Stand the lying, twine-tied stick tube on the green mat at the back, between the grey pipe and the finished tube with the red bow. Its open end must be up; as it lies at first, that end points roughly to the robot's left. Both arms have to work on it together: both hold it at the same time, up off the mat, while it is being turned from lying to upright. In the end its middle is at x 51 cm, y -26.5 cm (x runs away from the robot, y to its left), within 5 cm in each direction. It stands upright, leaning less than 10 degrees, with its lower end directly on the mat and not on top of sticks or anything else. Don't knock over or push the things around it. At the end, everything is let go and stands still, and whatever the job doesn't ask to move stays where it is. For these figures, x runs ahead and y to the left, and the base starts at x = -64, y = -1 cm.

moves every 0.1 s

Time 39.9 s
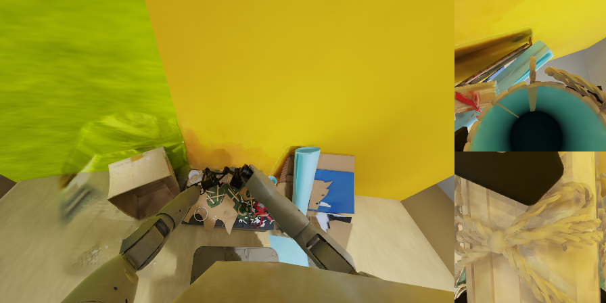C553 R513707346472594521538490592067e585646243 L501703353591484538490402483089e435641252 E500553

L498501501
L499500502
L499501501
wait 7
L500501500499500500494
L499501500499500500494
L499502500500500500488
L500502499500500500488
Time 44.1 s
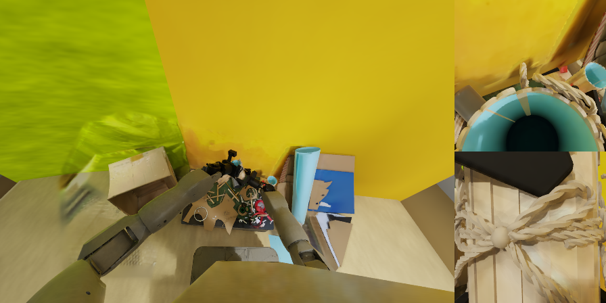C553 R516693355415486550551497586067e571650231 L519677356559564550577476441068e413633249 E500553

R497489506508500517500 L516488500508502517500e512503512
R497488507508500517500 L515488500508501517500
R496491506506500512500 L513491500506501512500
R496495504504500508500 L510494500504501507500
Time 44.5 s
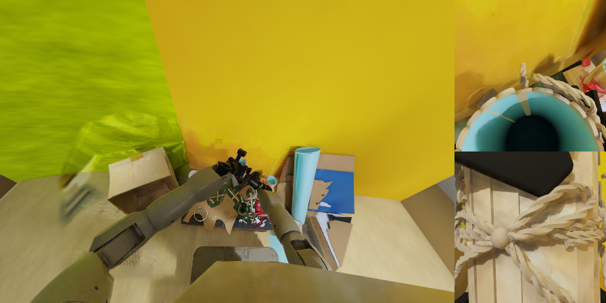C553 R517688357420465548552500586067e566648239 L523674356545570556579498439068e417633253 E500553

R495498502501499504500 L506498499502501503500e500497508
R495499501 L505500498e498497506
R496500501 L503499500
R496499501 L502499500
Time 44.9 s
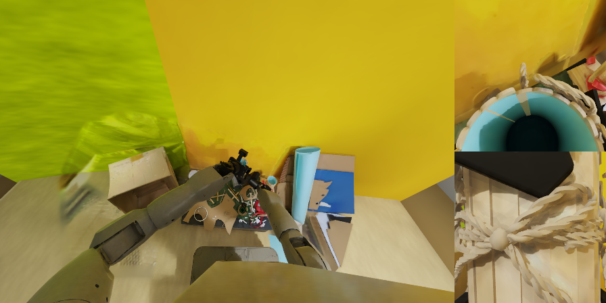C553 R517688357421463548551501586066e565648241 L523674356543570557579501439068e417632255 E500553

R496500500 L503500499
R496501500 L503501499
R496500500 L502501499
R497500500 L502501499
R498501500 L503501499
R498501500 L503501499
R498501500 L503501499
L502501499
L502501499
L502501499
L502501499
L502501499
L502501499
R499501500501500500524 L502501499
R499501500501500500524 L502501499
R501501500500500499518
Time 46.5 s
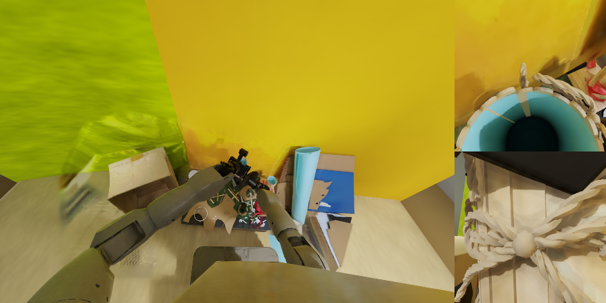C553 R514687357420462547551500586088e564648241 L524673357543569558580501439068e417632255 E500553

R506503501 L499503498
R506503501 L499503498
R505504500 L498502499
R503503500 L497502500
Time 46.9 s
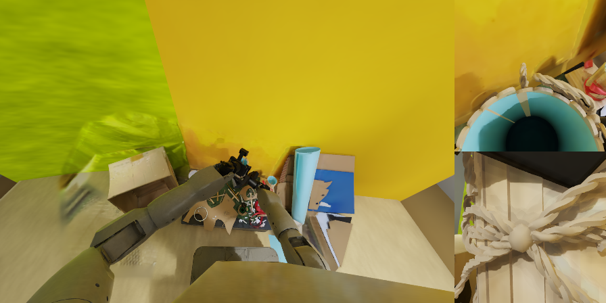C553 R515687357420462547551500586089e564648241 L524673356544569557579500439068e417632255 E500553

R509505497 L498502501
R514508493 L497502501
R523510485 L497502501
R532513480499501499500 L496502503e494495506
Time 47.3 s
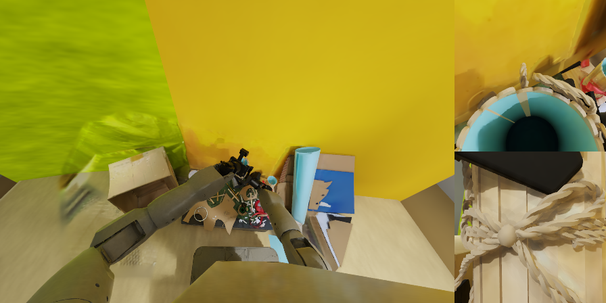C553 R520687355420462547551499586089e566648239 L525673355545570556578499438068e417632256 E500553

R535517475498501498500 L496501503e493493508
R524515481 L497501503
R523511482496502497500 L495495509
R527507481495503496500 L498497506
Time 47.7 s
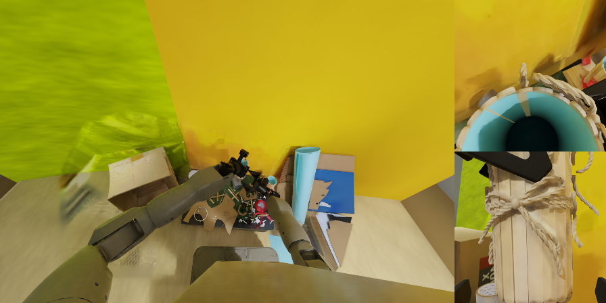C553 R530691348421466550553501585089e572650230 L525673355544570556579500438068e416630257 E500553

R532505478496504495500 L501502500
R526510481496503496500e507504473 L500503499e494493508
R527513480493504494500e508504465 L505505502e499494511
R526508481490507492500 L509503508500499500500
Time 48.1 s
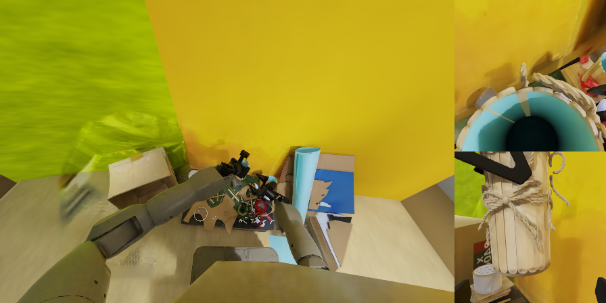C553 R542693343422476558559504580089e576651218 L525675355544570556578500438068e416629259 E500553

R519502483493505493500 L508501510
R520507483493505493500 L521504511500498499500
R521511486491506491500 L529511515500498499500
R519504489492506492500 L534513519500497499500e534505520
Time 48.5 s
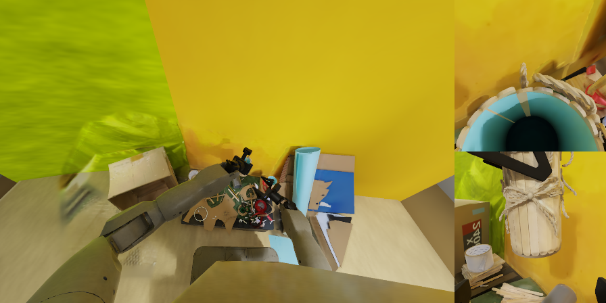C553 R549694339426490567566506574089e580651205 L531677361542570558581500441068e423631263 E500553

R518505489492506492500 L534515517500497499500e533504519
R519507489491506492500 L530519516
R517507489491506492500 L528521516500498500500
R517507490491506492500 L524525514500498500500
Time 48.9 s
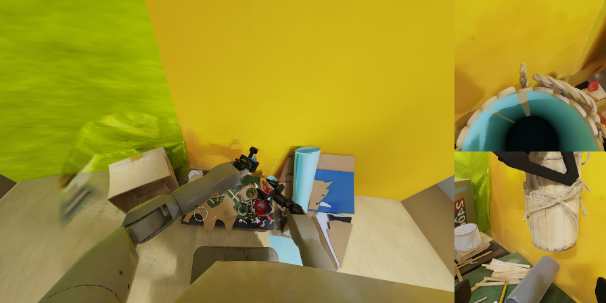C553 R556695336432506573574507567089e582650196 L541684368540570560583500444068e436632268 E500553

R516506491491506491500 L524530510500498499500
R515506492492506492500 L523532507
R515506492492506492500 L519535506
R515507493491507492500 L516535506500499500500
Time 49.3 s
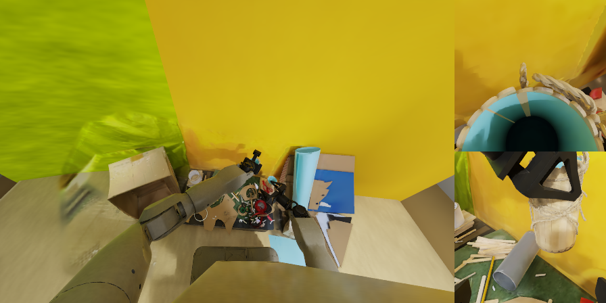C553 R562697335441523578580505559089e584649190 L548696372539570560584500446068e446634270 E500553

R515507492492506492500 L513534507e530506499
R515506493492506492500 L511536504
R515507494491506491500 L512538499
R514506494492506492500 L508539498
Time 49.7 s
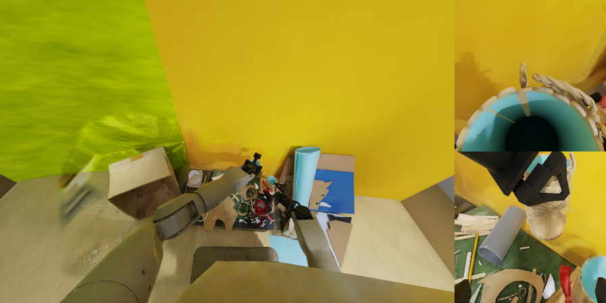C553 R567699333452538579586502551089e584648186 L551708375538569562585500447068e456634270 E500553

R510504496495504495500 L506537497
R506504496497503497500 L505531498
R504504497497502498500 L506525498
R503504497498501498500 L505520498499499500500
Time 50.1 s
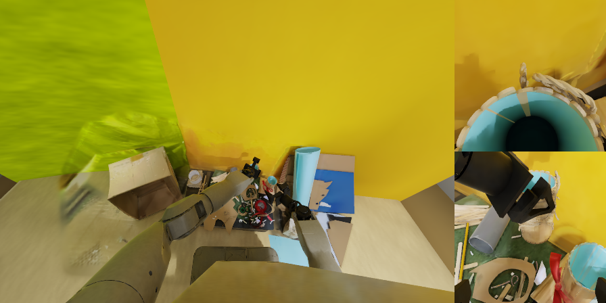C553 R570699332457543579588501548089e584647185 L551720375538570561585500447068e463635270 E500553

R503503498 L505516498
R503503498499501499500 L505513498
R502503497 L504509498
R501503498 L503508498
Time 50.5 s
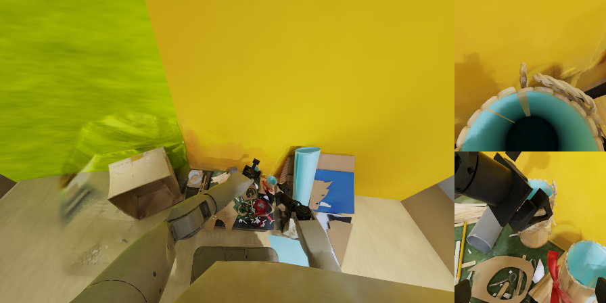C553 R570699332458544579588500547089e584647184 L551724375537570561585500448068e467635270 E500553

R501503498 L503508498
R501503498 L503510497
R501503498 L504510497
R501503499 L504509498
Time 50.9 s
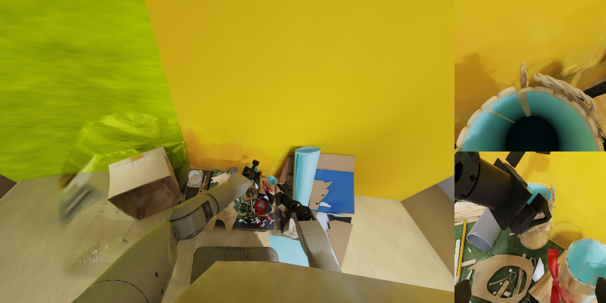C553 R570700332458545579588500547089e584647184 L551727374537570561585500448068e469635270 E500553

L503506498
L503502499
L502501499
L502501499
L502501499
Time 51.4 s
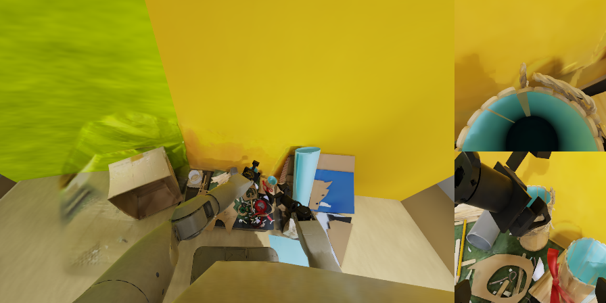C553 R570700332458545579588500547089e584647184 L551728374537570561585500448068e470635270 E500553

hold
hold
hold
L498503502500500500506
L495505504
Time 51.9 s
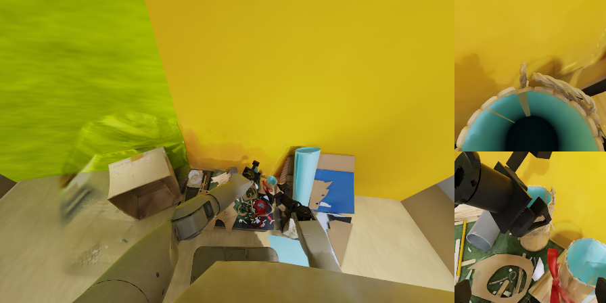C553 R570700332458545579588500547089e584647184 L552728374538570561585500447068e471634270 E500553

L495507505
L494510504
L496510502
L499506500
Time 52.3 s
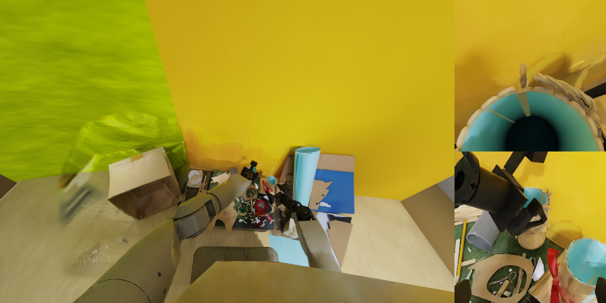C553 R570700332458545579588500547089e584647184 L549731376537570561585500448068e473634271 E500553

L501506500
L500507501
L501509500
L501506500
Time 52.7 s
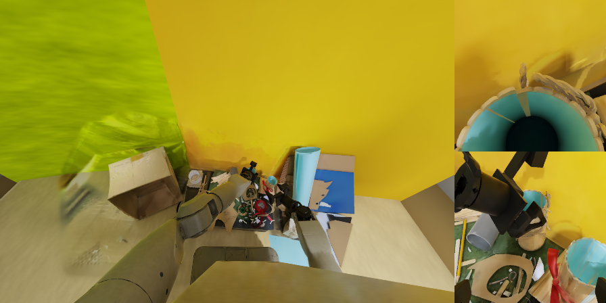C553 R570700332458545579588500547089e584647184 L549734376537570561585500448068e475633271 E500553

L501506499
L501505500
L502503500
L501503499
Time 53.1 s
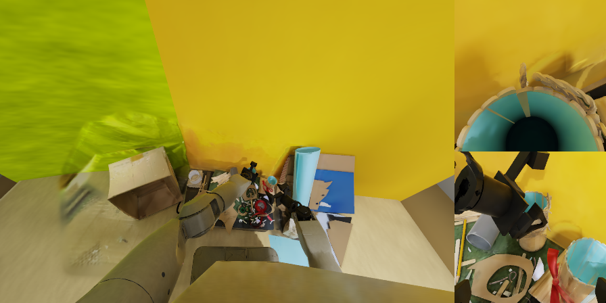C553 R570700332458545579588500547089e584647184 L549734376537570561585500448068e477633271 E500553

L500503498
L500503498
L500503499
L499503499
L499503498
L499503499
L500502499
hold
L500502499
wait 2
L500501500500500499522
L500502500500500500522
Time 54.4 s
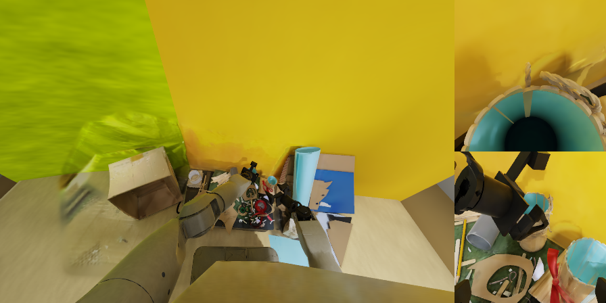C553 R570700332458545579588500547089e584647184 L550734376538570561585500447080e477633271 E500553

L500501501501500500515
hold
L499502500
hold
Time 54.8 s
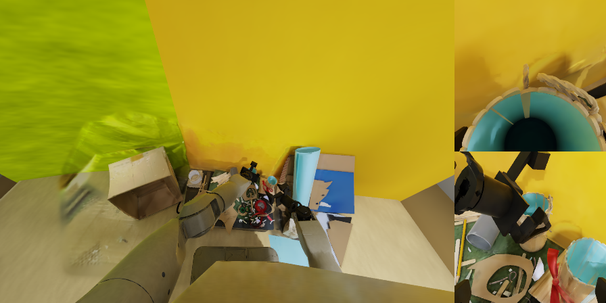C553 R570700332458545579588500547089e584647184 L550734376538569561585500447088e476633271 E500553

hold
L497497497
L495494494
L488485485
L481479477
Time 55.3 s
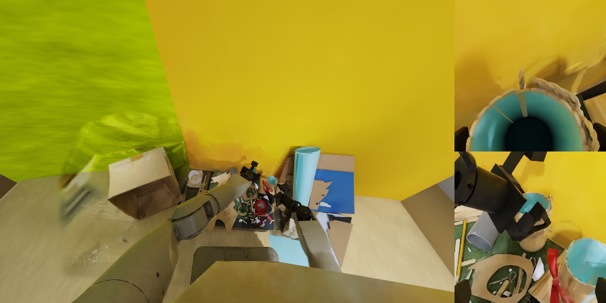C553 R570700332458545579588500547089e584647184 L549728374539569562585501447088e468635269 E500553

L478474473e438514479
L476472473e443511479
L478470475
L482470476
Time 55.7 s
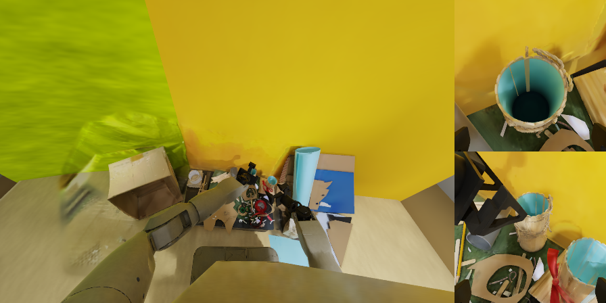C553 R570700332458545579588500547089e584647184 L542717364538569561585501447088e447638262 E500553

L483469479
L485468480
L489477485
L492486490
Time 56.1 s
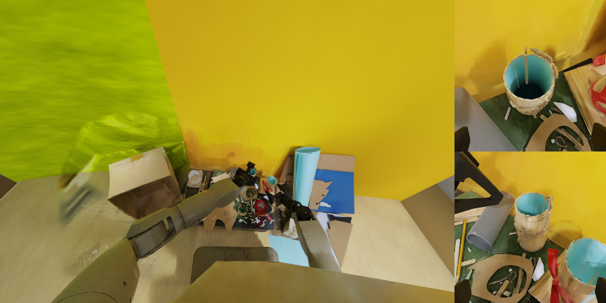C553 R570700332458545579588500547089e584647184 L538705357539569561584500446088e436638258 E500553

L494496495
L497500498e500504494
Le502504495
L499503499
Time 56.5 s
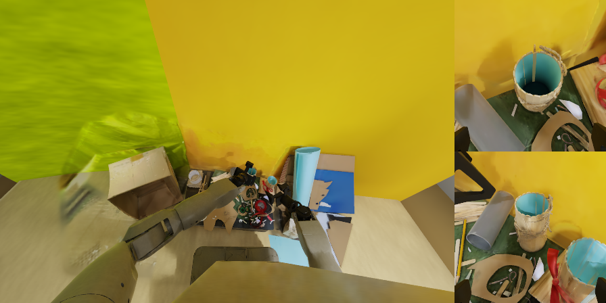C553 R570700332458545579588500547089e584647184 L536704358537569562585501448088e435638256 E500553

L502502497
L502502498
L501502499
L501502499
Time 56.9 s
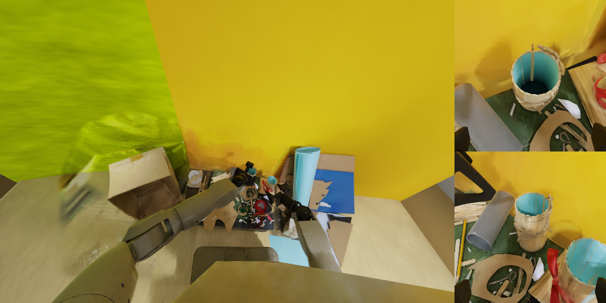C553 R570700332458545579588500547089e584647184 L536704357538569562585501447088e435639256 E500553

hold
hold
hold
hold
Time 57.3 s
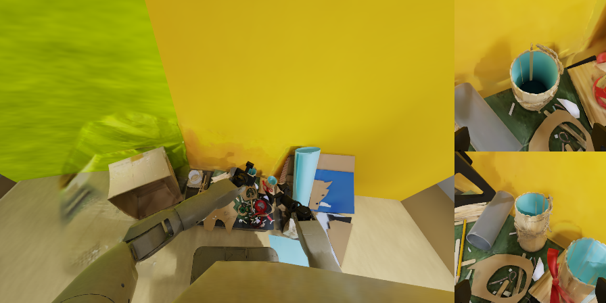C553 R570700332458545579588500547089e584647184 L536704357538569561585500447088e435639256 E500553

hold
hold
hold
hold
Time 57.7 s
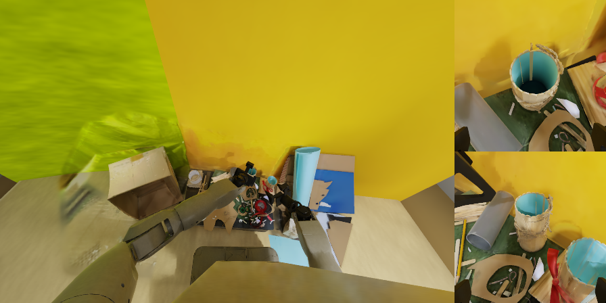C553 R570700332458545579588500547089e584647184 L536704357538569561585500447088e435639256 E500553

hold
hold
hold
hold
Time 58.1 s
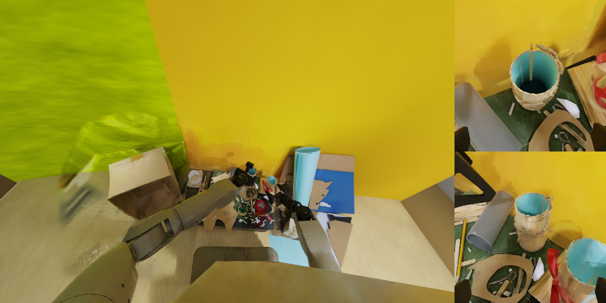C553 R570700332458545579588500547089e584647184 L536704357538569561585500447088e435639256 E500553

done
